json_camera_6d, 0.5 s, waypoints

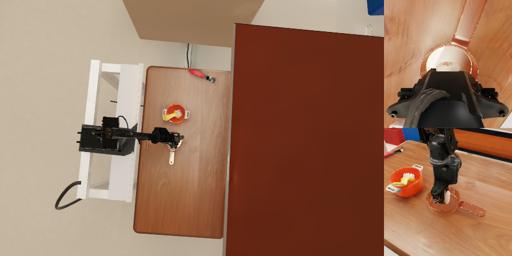R -83 52 1266, 0 8 100, -97 23 -2, 32. Camera 1300, 0 -8 -100
{"arm": {"position": [-0.083, 0.052, 1.266], "rotation": [0.231, 0.970, -0.080, -0.973, 0.230, -0.017], "gripper": 0.032}}

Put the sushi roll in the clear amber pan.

{"arm": {"position": [-0.084, 0.054, 1.268], "rotation": [0.232, 0.969, -0.080, -0.973, 0.231, -0.022], "gripper": 0.043}}
